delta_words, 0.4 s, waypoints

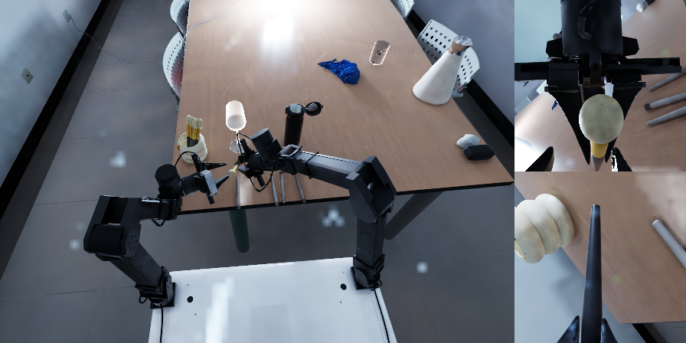R -78 754 549, -66 67 35, 39 70 -60, 12. L -117 719 504, 89 4 46, 29 74 -61, 36. Camera 881, -1 82 57, 100 2 0

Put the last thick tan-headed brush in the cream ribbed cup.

R left 5 up 12 away 1 tipaway 2 ccw 1 tipleft 2 close 12 L right 14 down 3 away 8 tipaway 1 cw 1 open 1
